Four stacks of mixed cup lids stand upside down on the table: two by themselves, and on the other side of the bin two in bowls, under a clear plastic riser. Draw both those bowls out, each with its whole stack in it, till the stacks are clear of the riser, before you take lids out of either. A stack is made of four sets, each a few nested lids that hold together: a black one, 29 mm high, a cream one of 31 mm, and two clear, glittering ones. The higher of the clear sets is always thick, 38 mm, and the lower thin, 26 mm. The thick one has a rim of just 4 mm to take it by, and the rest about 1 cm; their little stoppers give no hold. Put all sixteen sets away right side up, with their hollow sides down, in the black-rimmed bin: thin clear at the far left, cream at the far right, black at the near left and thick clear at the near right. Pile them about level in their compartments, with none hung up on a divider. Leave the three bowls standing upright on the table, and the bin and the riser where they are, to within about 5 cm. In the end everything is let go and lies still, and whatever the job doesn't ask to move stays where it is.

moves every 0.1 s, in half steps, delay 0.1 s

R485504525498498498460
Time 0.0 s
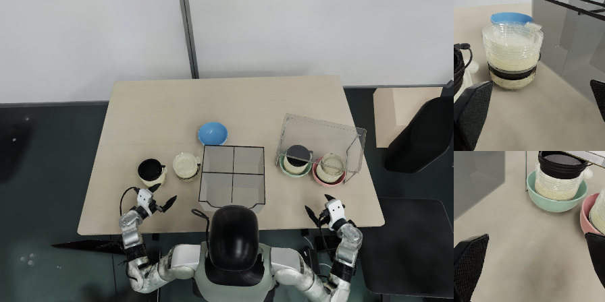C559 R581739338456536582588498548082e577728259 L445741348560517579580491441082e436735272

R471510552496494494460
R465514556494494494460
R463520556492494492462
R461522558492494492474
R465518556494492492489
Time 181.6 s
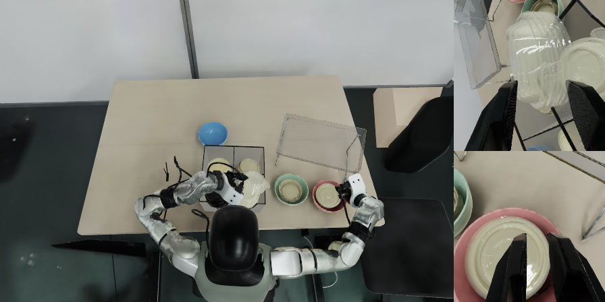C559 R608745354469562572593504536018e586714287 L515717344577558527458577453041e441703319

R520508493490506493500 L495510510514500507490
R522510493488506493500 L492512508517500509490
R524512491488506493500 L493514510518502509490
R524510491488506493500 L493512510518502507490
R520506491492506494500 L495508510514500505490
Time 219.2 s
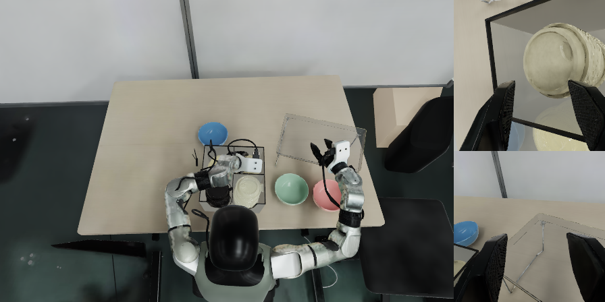C559 R580700377463515592593512535050e586709293 L519730372543575550490559420045e464698330

L497468476477492475500
L505462474470490468500
L507462472468492466500
L506460470466492464510
L506458470466492464510
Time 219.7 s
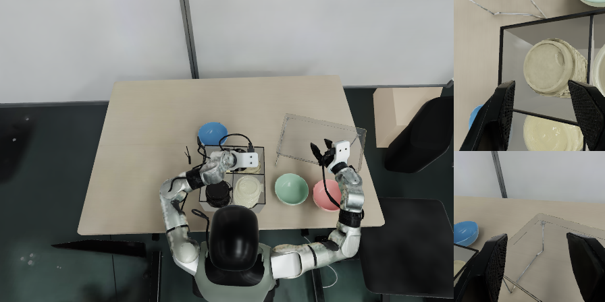C559 R580700377463515592593512535050e586709293 L518721369554573543505548413047e460696329

L508456468466492464511
L506456468466494464506
L505474476475498477500
L501490486485500489500
L501504490494502498500
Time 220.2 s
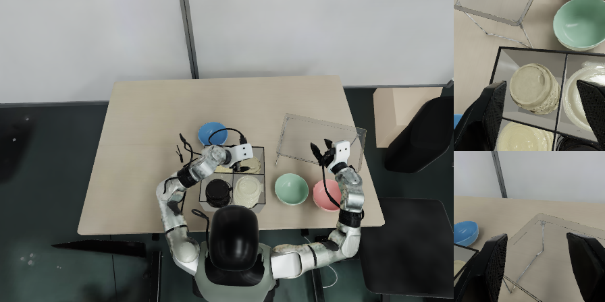C559 R580700377463515592593512535050e586709293 L519712364568566533519528406059e458696328

L503504490
L502506492
L502508494
L502506496
L500504498
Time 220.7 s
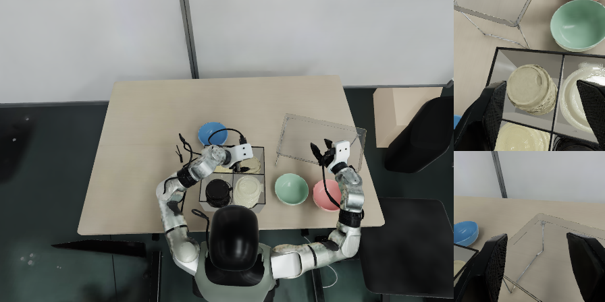C559 R580700377463515592593512535050e586709293 L519712364568566532518527405059e458696328

L500504498
hold
hold
hold
hold
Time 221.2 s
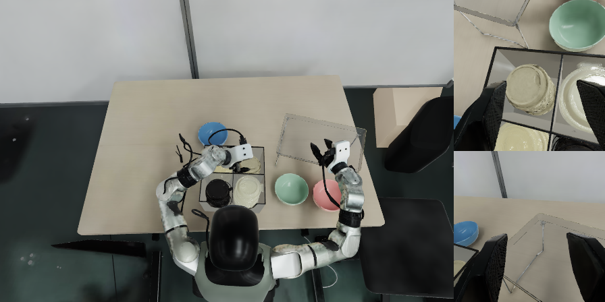C559 R580700377463515592593512535050e586709293 L519712364568566531518526405059e458696328

hold
hold
hold
hold
hold
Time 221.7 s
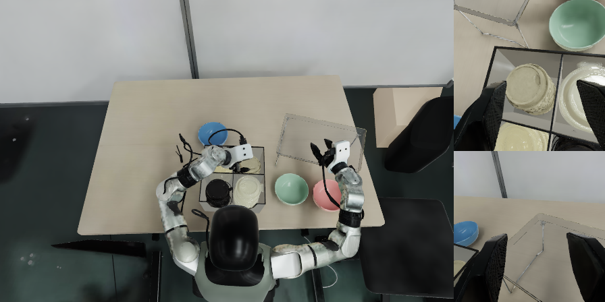C559 R580700377463515592593512535050e586709293 L519713363568566531518526405059e458696328

hold
hold
hold
hold
hold
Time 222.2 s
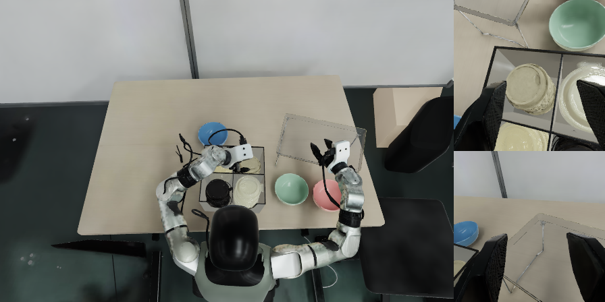C559 R580700377463515592593512535050e586709293 L519713363568566531518526405059e458696328

done
